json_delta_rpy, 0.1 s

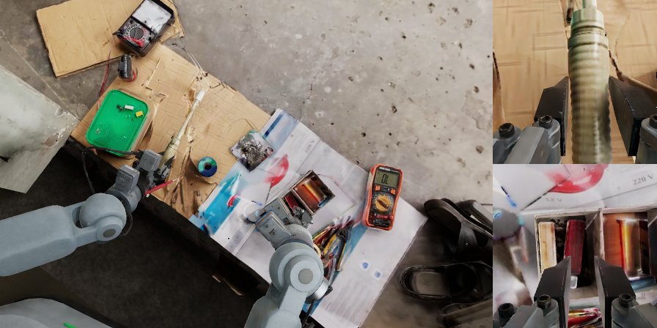R 482 -286 163, 43 9 -90, 82 -45 35, 18. L 491 76 69, 68 -4 -73, -6 -100 0, 28. Camera 361 -217 1198, 17 8 -98, 41 -91 0

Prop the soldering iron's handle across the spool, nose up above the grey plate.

{"right": {"grip": 0.17}, "left": {"position": {"x": -1.1, "y": -2.8, "z": -0.7}, "rotation": {"roll": -0.1, "pitch": -0.3, "yaw": -1.9}, "grip": 0.00}}
